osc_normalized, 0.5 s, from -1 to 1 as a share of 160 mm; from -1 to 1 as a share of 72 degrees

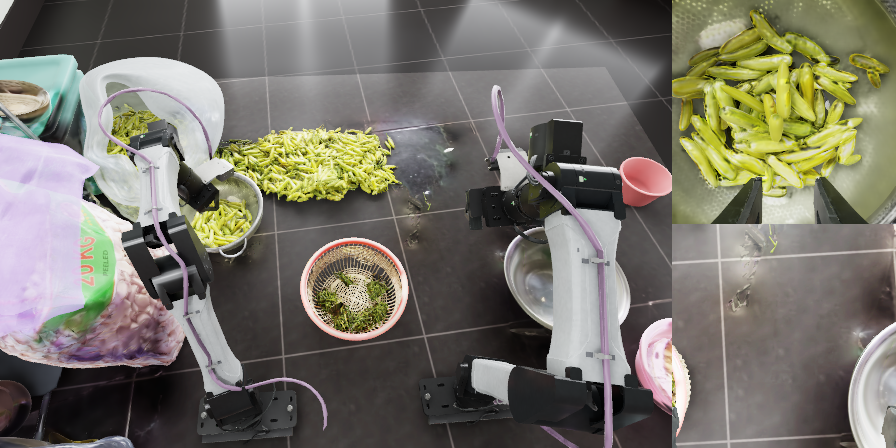R 274 -271 310, 46 0 -89, 1 -100 0, 90. L 455 317 143, 15 -17 -97, -70 -72 2, 23. Camera -81 35 892, 52 -2 -86, -7 -100 -2

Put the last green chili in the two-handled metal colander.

[0.000, 0.000, 0.000, 0.000, 0.000, 0.000, -1.00, -0.058, -0.010, 0.147, 0.001, -0.003, 0.000, 0.47]
